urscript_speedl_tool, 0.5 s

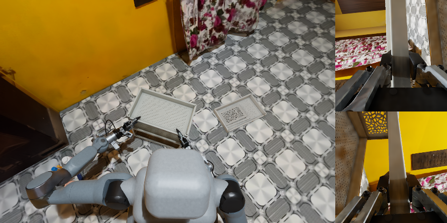R 45 1040 351, -49 -3 87, 8 -100 1, 22. L -205 1020 434, 76 7 65, -10 100 1, 22. Camera 1444, -1 90 43, 100 2 0

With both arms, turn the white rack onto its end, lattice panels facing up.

speedl(in_tool([-0.036, 0.009, 0.013, -0.09, -0.06, 0.09]), a=5) # right
rq_move(255) # right
speedl(in_tool([-0.001, -0.047, 0.026, -0.07, -0.03, 0.11]), a=5) # left
rq_move(255) # left
